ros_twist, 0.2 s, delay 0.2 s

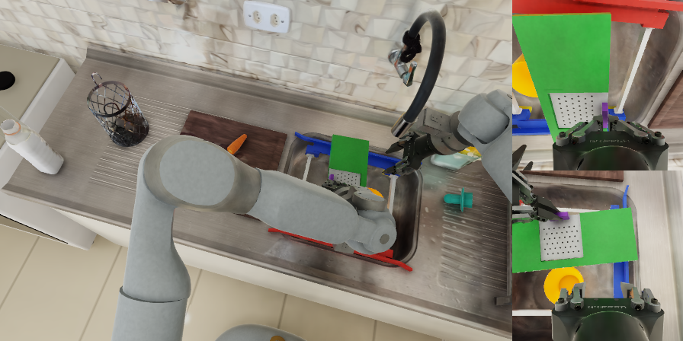R 641 -126 221, 8 32 -94, 100 1 9, 56. L 556 2 196, 59 14 -79, -11 99 9, 9. Camera 173 102 1025, 40 11 -91, 27 -96 0

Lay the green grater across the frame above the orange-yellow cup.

right_twist: {linear: {x: -0.005, y: -0.004, z: 0.009}, angular: {x: -0.03, y: 0.11, z: 0.02}}
right_gripper: {position: 0.056}
left_twist: {linear: {x: -0.003, y: -0.129, z: -0.026}, angular: {x: -0.13, y: 0.16, z: -0.15}}
left_gripper: {position: 0.000}
